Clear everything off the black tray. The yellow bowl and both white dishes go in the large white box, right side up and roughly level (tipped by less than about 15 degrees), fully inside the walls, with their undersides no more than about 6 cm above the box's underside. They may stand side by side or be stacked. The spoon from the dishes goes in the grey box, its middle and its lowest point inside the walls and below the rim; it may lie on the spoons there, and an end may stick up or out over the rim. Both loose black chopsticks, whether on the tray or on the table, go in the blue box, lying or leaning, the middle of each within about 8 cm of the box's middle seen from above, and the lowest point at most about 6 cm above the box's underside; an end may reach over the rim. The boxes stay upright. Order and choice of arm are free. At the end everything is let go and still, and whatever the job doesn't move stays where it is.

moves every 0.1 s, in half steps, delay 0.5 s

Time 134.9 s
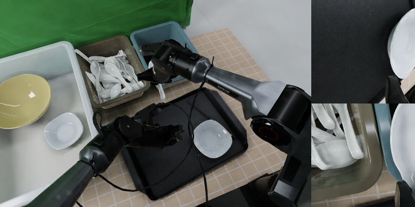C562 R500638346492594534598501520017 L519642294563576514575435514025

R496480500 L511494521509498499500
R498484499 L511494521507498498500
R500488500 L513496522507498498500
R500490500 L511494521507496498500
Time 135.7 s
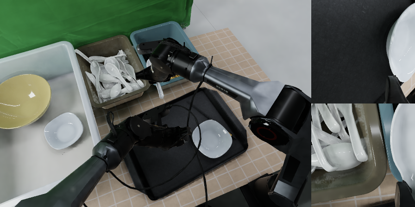C562 R499636347491593536598501521017 L523645294564576512575435510025

L499490519507496498500
L500492517506496500500
L499494513
L499496508
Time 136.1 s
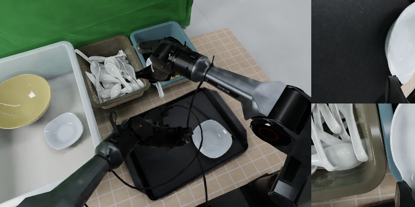C562 R499635347491593536598501521017 L525645294564576512575435510025

hold
hold
hold
hold
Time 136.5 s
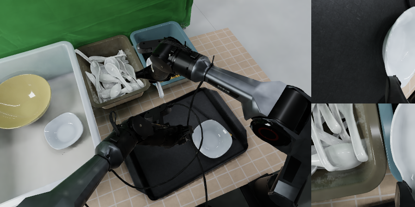C562 R499635347491593536598501521017 L525644296564575516575434509025

R482500512506492500490
R465498525512484502490
R443498538516478504490
R431504546518476505490
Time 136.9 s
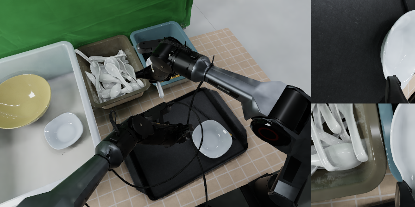C562 R499635347491593536598501521017 L525644297564575516574434509025

R427512549516476504490
R430516548516478504490
R432524549514480503490
R433528547512484502490
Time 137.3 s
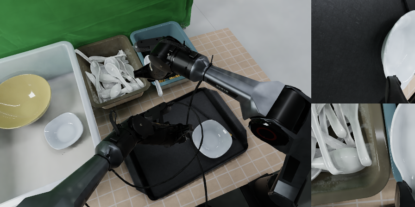C562 R495634350487591540596501528017 L525644297564575516575434509025

R440536543510486502490 L510516502
R449544538506488500490 L522532504
R463548529504492500490 L535550509
R474546522 L543556510
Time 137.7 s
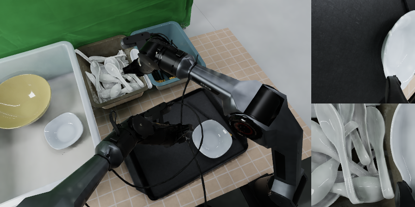C562 R484636358480587545592500540017 L525644297564575516575434509025

R484540513498498499490 L542554512
R487534510 L542548512
R491528507 L532534510
R492524505 L525524507
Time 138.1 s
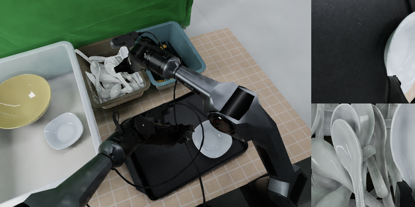C562 R477641364477585548589499545016 L526647297564575516575435509025

R492524505 L519514505
R493526506498500499490 L515510506
R496524505 L512508502
R499520504 L508504501
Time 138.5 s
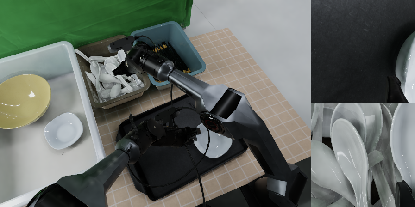C562 R474647365477585547588497547016 L533658299564576516575435509025

R501516503496500499514 L506502500501500498492
R501514503496500499513 L504502500501500498492
R504494495498500499510 L504502500501500498479
R509470488 L504502500501500498482
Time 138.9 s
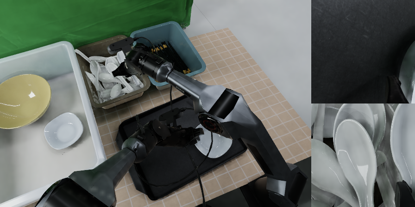C562 R473649366477585547588498547016 L535660300564576516575435509025

R521448480496500500500 L504502500500500500494
R529432475 L498506499497498501494
R545438472495498496500 L498484499497498501494
R559452476494496493500 L498462499
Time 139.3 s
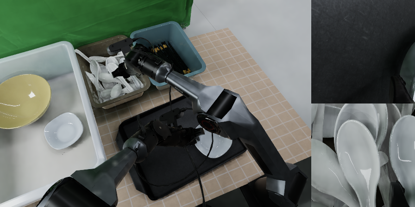C562 R473650366477585547588497548027 L536660300564575516575434509013

R571472478491494490500 L498440499
R569484482489494489500 L498426499
R553490486490496492500 L501428498
R543496489491496495500 L503430499
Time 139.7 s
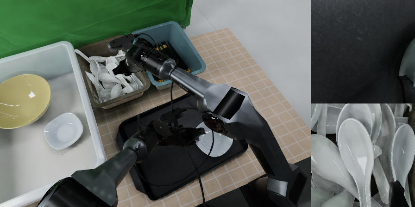C562 R477640363477586546587497549028 L537659300565575516574434509007

R537498488491496495500 L503434499
R532500489493496495500 L503440499
R527498491493496495500 L503444499
R524498492494498498500 L502448501
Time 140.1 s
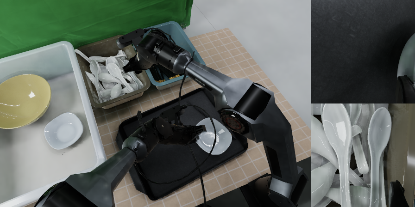C562 R487636360481589542586494551028 L536653300562576516576436511006

R520498493 L502454501
R520500493496500499500 L502454501504502495495
R517500494496498499500 L502454501504502495495
R517498494 L502454501
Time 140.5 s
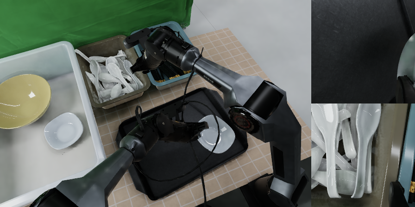C562 R492636359483591539584493554028 L536648300562577516576436511006

R519498495496498500500 L501454503
R512498496 L499458502
R505498498 L499464502
R503498497 L499468502
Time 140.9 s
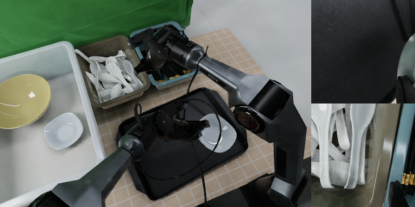C562 R495636358484592537583493555028 L536645300563576515576436511006

R501498496 L501470503
R501498496 L500468504
L501474503
L499484502
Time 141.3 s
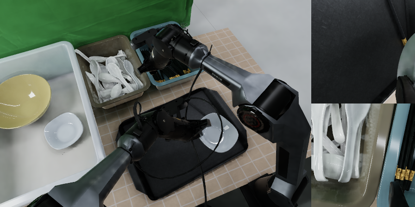C562 R497636358484592535583493556028 L536643299563576515576436511006

L500494500
hold
hold
hold
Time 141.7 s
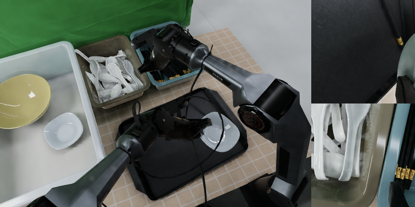C562 R497636357484592535583493556028 L537640300564575515575434509006

L477490498500494500495
L457482494500488500495
L435476490500480500495
L423476488503476499495
L418474490503474499495
L417474492503474499495
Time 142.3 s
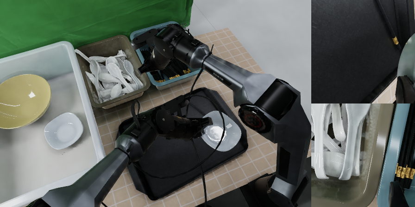C562 R498636357484592535583494556028 L536639299564575516574434509006

L419472492501474498495
L419474492501474498495
L418476490502474501495
L416478489502474501495
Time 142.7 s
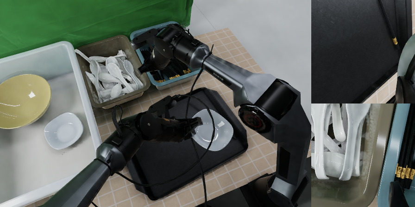C562 R498635357483592535583494556028 L525633297563574523573433516006

L416480491502476501495
L416482491502476501495
L414486488502478501495
L414490484500480500495
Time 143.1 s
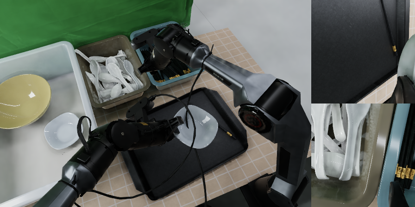C562 R498635357483592535583494556028 L514626295561573531569432524006

L414494484500482500495
L416494485500484500495
L417496483500486500495
L418498484500486500495
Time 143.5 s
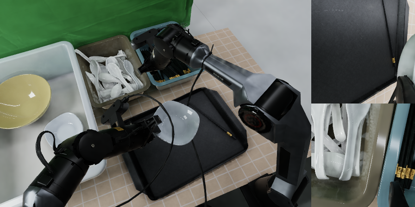C562 R498635357483592535583494556028 L500621294556572541565431531006

L418500484500486500495
L418502484500488500495
L418504484501490498495
L418506484501490498495
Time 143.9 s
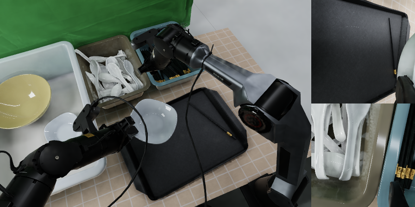C562 R498635357483592535583494556028 L484617292551571549561430538006

L421508482501492498495
L423510483501492498495
L422512485501494498495
L422512485501494496495
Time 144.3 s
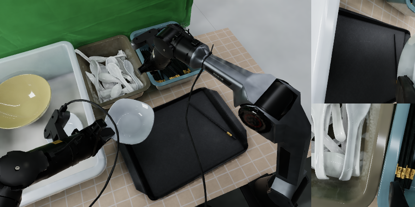C562 R498635357483592535583494556028 L471615291547570553558430541006

L422514485500494496495
L423518488500494496495
L424520492500494496495
L422520496501494496495
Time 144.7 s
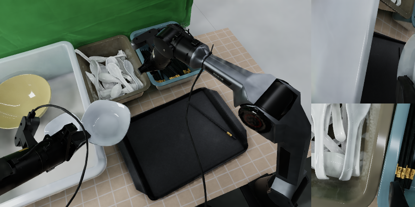C562 R498635357483592535583494556028 L456615289543569558556429544006

R520504488499498497500 L421522499502494494495
R540508475497494497500 L422526502502492494495
R559512465495492496500 L426536508500492494495
R566512461495490496500 L431546512500490494495
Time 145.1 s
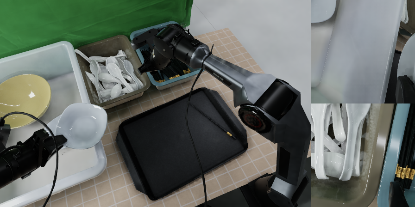C562 R498635357483592535583494556028 L442616286539569561553429546006

R570514458494488493500 L445558521500490494495
R568514458494486493500 L452568529500490494495
R569514456493486495500 L463576535498488493495
R569514456493486495500 L474584535497488492495
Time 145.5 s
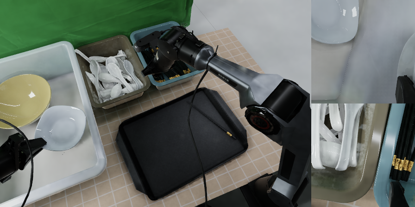C562 R502636354484593533582494557028 L428619286536568564551428548006

R569516456494488498500 L483588534497488492495
R569516456494488498500 L491592533494490493495
R569516456494488498500 L500584528496494494495
R569516456494490498500 L505576521496496494495
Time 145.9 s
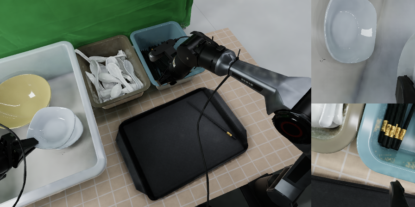C562 R514638347485595529578494562028 L418627289534568565547428551006

R568516458494490498500 L508562512498498495495
R563514460496492499500 L512550507498498495495
R543510472498492499500 L515538501
R535510475498494499500 L515532499498500495495
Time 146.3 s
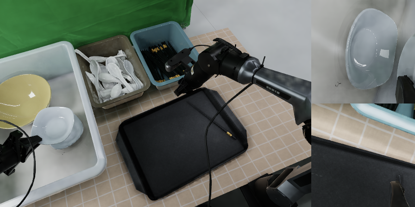C562 R526640339485596524575495566028 L413639294530568566542428555006

R531508480 L516530498498502495495
R529508481498496499500 L516530498496502494495
R525508484 L516530498496502494495
R520508486498496499500 L516530498496500494495
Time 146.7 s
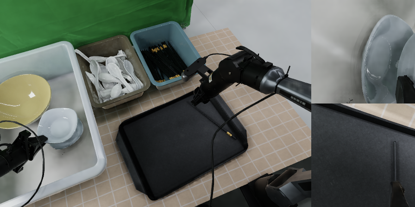C562 R538642331485597520571497570028 L413647297529568567541428556006

R518506488 L516528498498500495495
R515504489 L517524496498502495495
R514504491498496499500 L515520495496502494495
R509504493 L515518495496502494495
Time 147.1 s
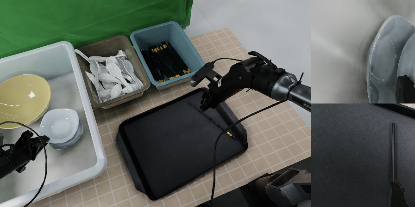C562 R543643328484597519571497571028 L413649298529568567541428556006

R509506493 L515518495497502492522
R512506492 L515518495497502492522
R509504493 L515514495498502495515
R504502495 L512510496
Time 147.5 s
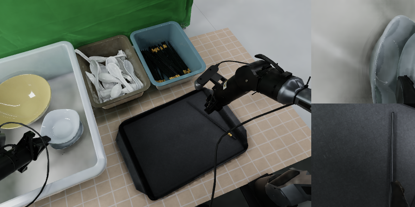C562 R546644326484597519570498572028 L413651298529568567541428556006

L510504497
L506502500
R501504498 L506500500
R501504498 L504500500
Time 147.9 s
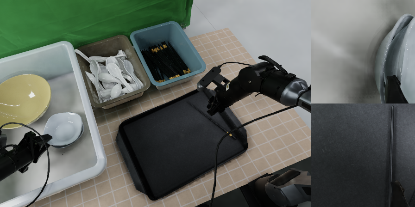C562 R548644325484597518569498572028 L413652297530569566540428557027

hold
hold
hold
hold
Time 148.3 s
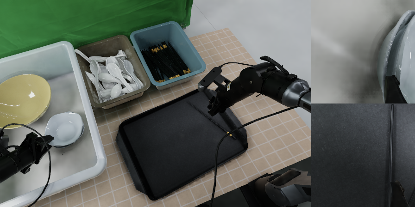C562 R548644325484597518569498572028 L414653297530569566540428557027

R507522494 L494498489
R511544487 L487498478
R517564483 L482492469
R518572481 L478486463
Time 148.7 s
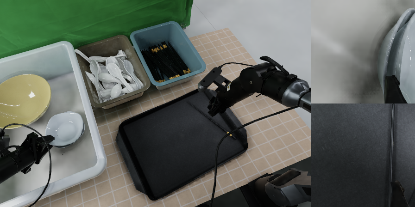C562 R548644325484597518569498573028 L415653297531569566540428556027

R514576486 L479468466
R510574491 L482452469
R505558498 L486436475
R502544501 L488426482499496504500
R499530504 L488422482498494506540
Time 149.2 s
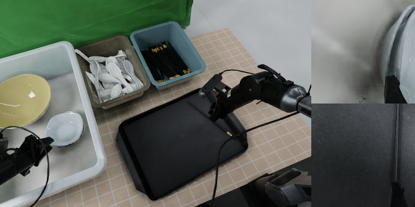C562 R551653322484597517569498573028 L414652294533567566539427556027

R499524502 L491420479499492508540
R500516500498502499495 L492424476499490508528
R500510500498500499495 L493426474500488511509
R500506500498500499493 L492436477500488511500
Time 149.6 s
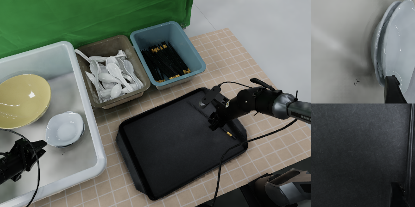C562 R552663320483597518569498573028 L414643290534567566539426555027

R500504500 L490446481499490508500
R500504500500500500494 L487458484499492508500
R500506500 L486466486500492506500
R500506500500500500482 L485472490500492506500
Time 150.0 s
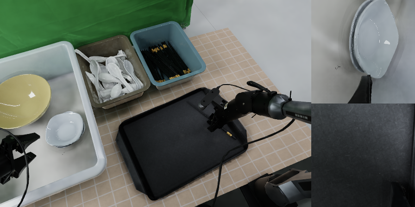C562 R552666320483597518569498573024 L415631287530568567540427556070

R501504498498500499484 L484474492500492506500
L483476494502492507500
L483476494502492507500
R501478498 L482482495502494507500
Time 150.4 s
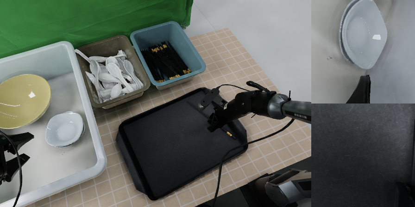C562 R552666320483597518569498573017 L416624285528569567540428557070

R501456498 L482486495500494506500
R500458500 L482490497500494506500
R500452504 L482490497500494506500
R500452504 L481490499502494507500
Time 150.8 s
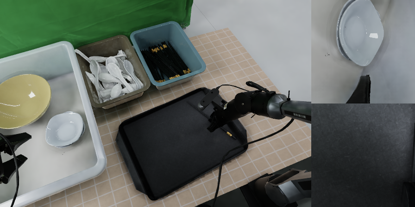C562 R552666320483597518569498573005 L416621284527569568539428557070

R500452506 L481490499502494507500
R500456504 L483492500500494506500
R500462504 L487496499500496504500
R500466504 L491500501
